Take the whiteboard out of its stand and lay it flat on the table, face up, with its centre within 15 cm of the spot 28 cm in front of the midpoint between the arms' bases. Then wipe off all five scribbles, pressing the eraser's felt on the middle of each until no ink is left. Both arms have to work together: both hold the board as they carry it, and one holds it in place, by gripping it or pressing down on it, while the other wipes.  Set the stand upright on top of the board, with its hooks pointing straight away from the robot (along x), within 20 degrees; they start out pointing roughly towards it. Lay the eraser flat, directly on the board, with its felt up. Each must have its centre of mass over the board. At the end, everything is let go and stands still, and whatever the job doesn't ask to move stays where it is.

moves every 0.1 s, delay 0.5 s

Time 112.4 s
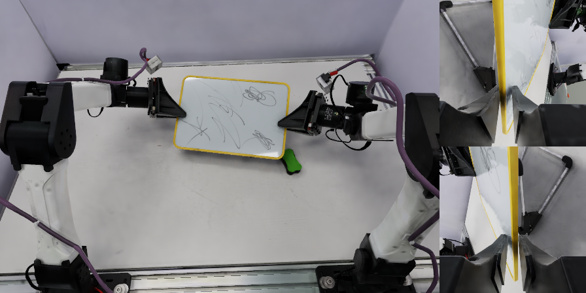C555 R538658383416532544546584527012 L472659393596527512529413459014

R493499466492497502500 L491497458492494502490
R494496474495498502500 L493493468494496502490
R494496475495498502500 L493493469494496502490
R494498473494498502500 L493495467494495502490
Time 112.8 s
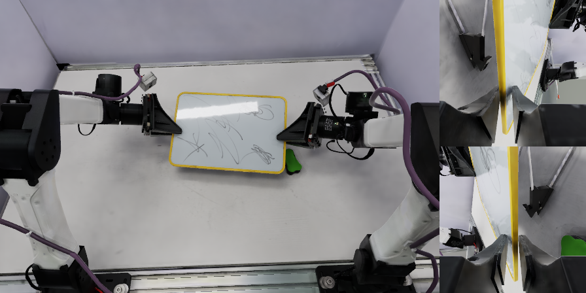C555 R536659374414535537544587521012 L470661380595529514532411469014

R492503464491497502500 L491499456490494503490
R494500473493498502500 L492497466493495502490
R494501474494498502500 L493498469494496502490
R494504472493497502490 L493502467493496502490
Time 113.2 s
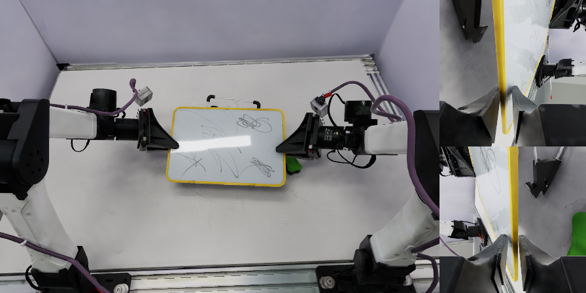C555 R535661366413537532543589516012 L468663370594531515534409477014

R493507467492497502490 L492505460491495502490
R492509466492496502504 L492508458491495501490
R493510469494497502500 L492508462493495501490
R494510473495497501500 L493509467495496501490
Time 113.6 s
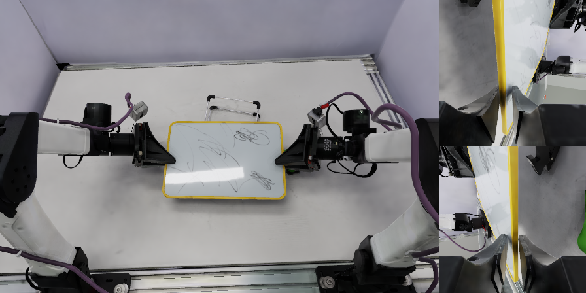C555 R533663357411538526542590510013 L467664359593533516536408485014

R495506481497498501490 L495505478497497501490
R496504486499499501490 L496503484498497501490
R496504488499499501504 L496503486499497501490
R496505487 L496504485498497501490
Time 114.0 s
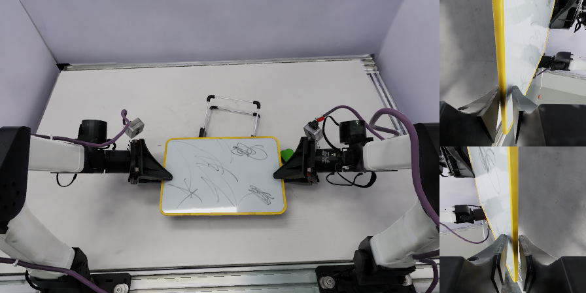C555 R531668347410540518541591503013 L465668345592536517537407497014

R496504489499499501500 L496503487498497501490
R497503491499499501490 L497502490
R497503492 L497502490
R497504492499499501504 L497502490499497501490
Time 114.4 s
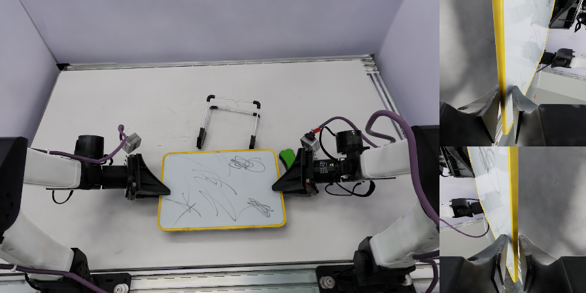C555 R530671341410541515541591500013 L464671339592537517537407501014

R496505491 L496503490498497501490
R496504492498499502500 L497503490498498501490
R497503494499500502490 L497501494
R498501496 L498499496
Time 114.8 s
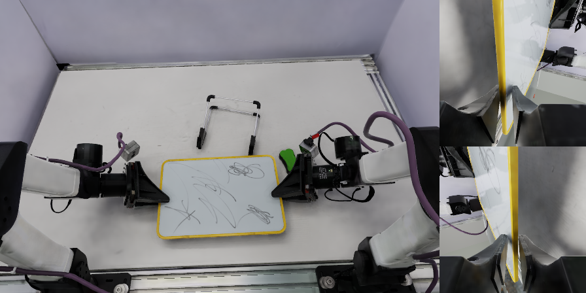C555 R530672339410541513541591499013 L463673335591537517537407503014

R498499496499500501504 L498498497
R498499496 L498498497
R498499496 L498498497
R498499496499500501490 L498498497
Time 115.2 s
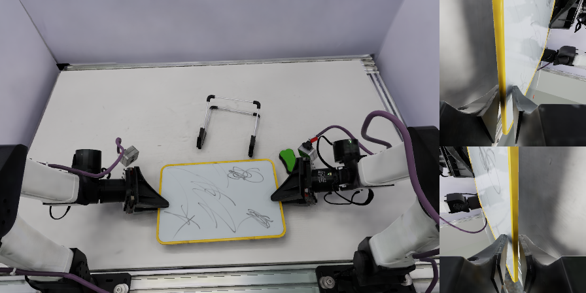C555 R529674337410541512541591499013 L463674333591537518537407505014

R498499496 L499498496
R498499497499500501504 L499499497
R499498498 L500499498
R499498499
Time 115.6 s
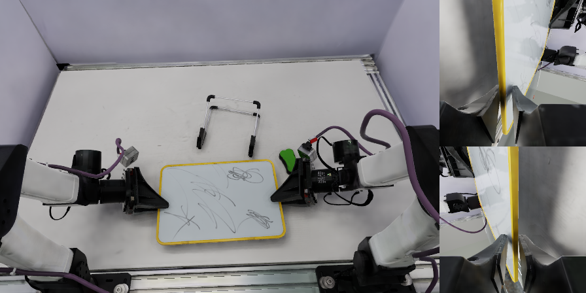C555 R529674337410541512541591499013 L463674333591537518537407504014

R499498499499500501490
hold
R499498500500500501504
hold
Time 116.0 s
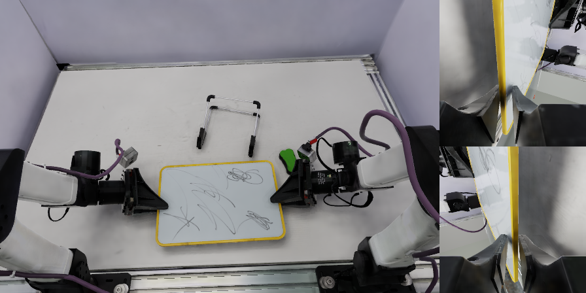C555 R529674336409541512541591499013 L463674332591538518538407505014

hold
R500498500500500500490
hold
R499501500500500495522 L501502501500499506524
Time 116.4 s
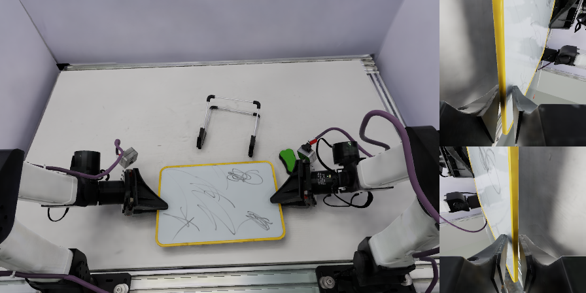C555 R529674336409541512541591499013 L463674332591538518538408505014

R498504499500500489522 L502504501499499511524
R498506499500500484520 L503506500499499516521
R501508502500501481500 L503507500498500518500
R502508505500501480500 L503507501498500519500
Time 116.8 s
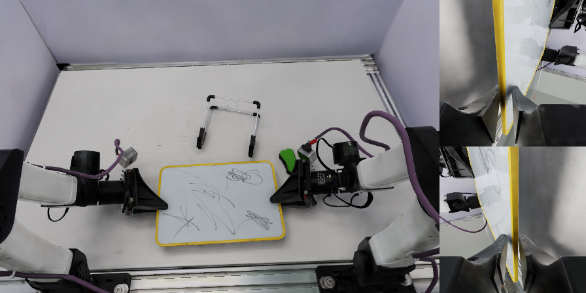C555 R529674336409541512541591499013 L463674332591538518538407505013

R502509506499501480500 L502506504498500519500
R502510506500501481500 L502506505499500519500
R503511505500502481500 L501507505499499518500
R504511505501502482500 L501508505500499517500
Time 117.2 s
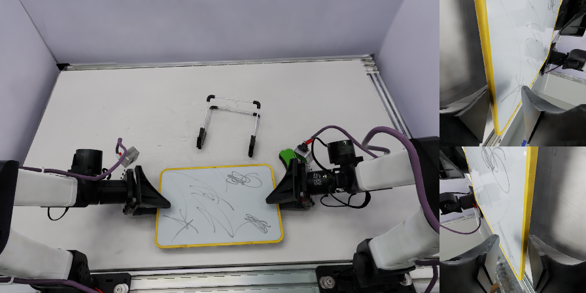C555 R527675335415551511551586500034 L463675331585549519549413505037

R505510507501502484500 L500508506500499515500
R507510508502501485500 L497510506500499515500
R509511508502501486500 L495511505500500514500
R512511507502500487500 L492511505501500513500
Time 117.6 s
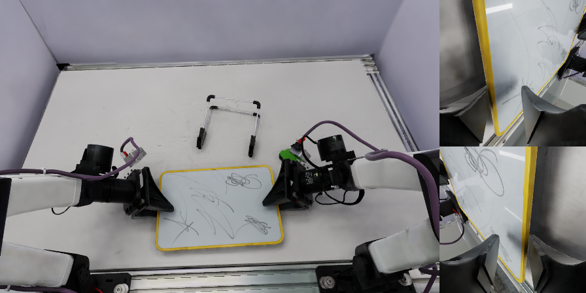C555 R527678334426566510566575500034 L464678330574565517565424506037

R514511507503500488500 L490510504501500512500
R517511507503500488500 L487510504501500512500
R520511507503500487500 L483511504501500513500
R523511506503500487500 L481510503501500513500
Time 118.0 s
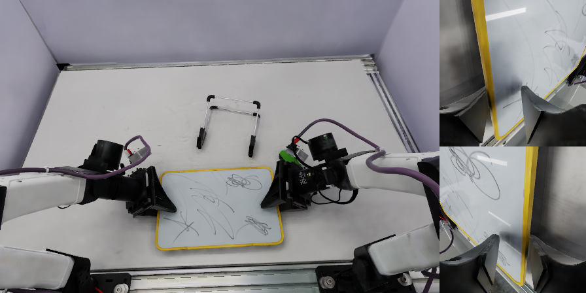C555 R527679334433573510574568499034 L464679331568572516571431508037

R524511505503499487500 L479510503501501512500
R524511504503499488500 L480510502501501511500
R525511504502500489500 L479510501501501511500
R525511504502500489500 L479510501501501510500
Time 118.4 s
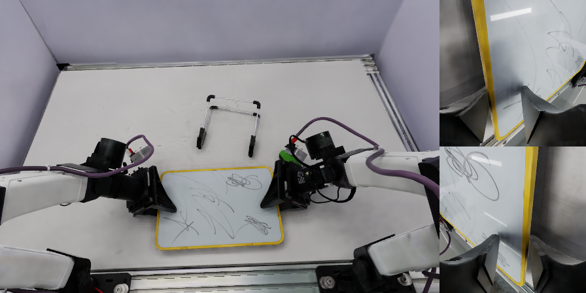C555 R527679334435576510576565499034 L464679331565574516574433508036

R525511504501499490500 L479510500501501510500
R522511503501499490500 L482510500500501510500
R519511502501499491500 L485510499500501509500
R516510501501499491500 L487510499500501509500
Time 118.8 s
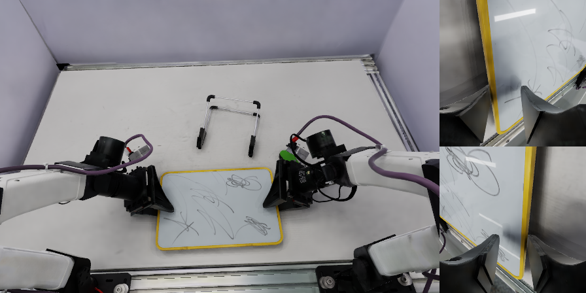C555 R529679335438577511578563500034 L462679331563576516576436508035

R516510501500499492500 L487510499499501508500
R516510501500499492500 L487510499499501508500
R516510501500499492500 L487510499499501508500
R514510501500499492500 L488510499499501508500
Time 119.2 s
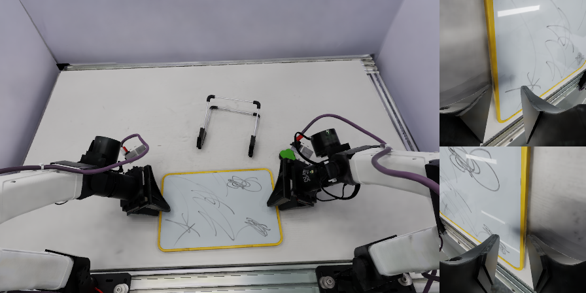C555 R531679336439578512579561500033 L460679331562577517577437507035

R511510500500499493500 L490510499499500507500
R509510499500500494500 L491509499499500506500
R508510499500500495500 L492509499499499506500
R508509499500501495500 L492509499499499506500
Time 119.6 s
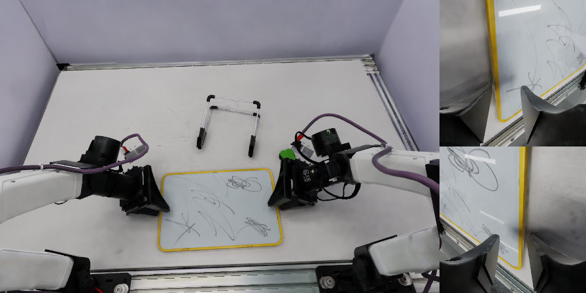C555 R532679336440579512580560500033 L459679331561577517578437506035

R508509499500501495500 L492509499499499505500
R508509499500501495500 L492509499499499505500
R508509499500501495500 L493509499499499505500
R507509499499501495500 L493509499499499505500
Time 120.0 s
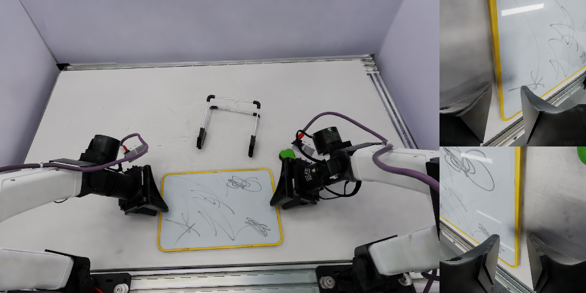C555 R533679336441580512581559502033 L459679331560578516579438505035

R507509499500501495500 L493509499499499505500
R508509499500501495500 L493509499499499505500
R508509499500501495500 L493509499499499505500
R507509499500501495500 L493509499499499505500
R509494503502500490530 L494495501498500501465
R511478508505498485530 L496481503496502498465
R516473521508496477523 L505473515494505489477
R517472531510495474500 L522464528494508477500
R513471544512492475500 L531473534492510471500
R513477552512491475500 L536480531491511468500
